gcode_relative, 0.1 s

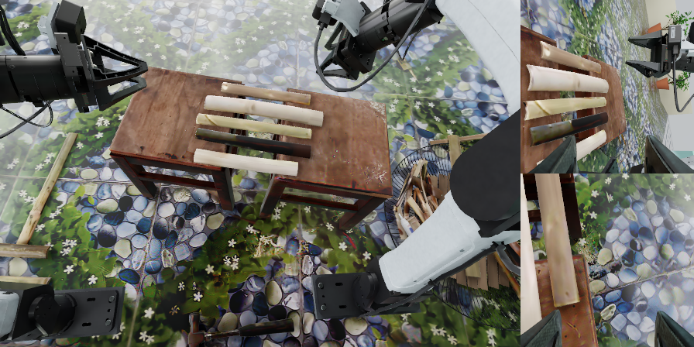R 430 -223 344, 33 46 -82, 92 -36 16, 60. L 337 109 395, 35 -89 -31, -17 -38 91, 44. Camera 29 -47 714, 39 -8 -92, -6 -100 6

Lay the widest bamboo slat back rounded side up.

T1 G91 G1 X0.2 Y-2.1 Z0.7 A0.1 B-0.3 C-0.4 S60.4
T2 G91 G1 X0.0 Y0.0 Z0.0 A0.0 B0.0 C0.0 S44.1
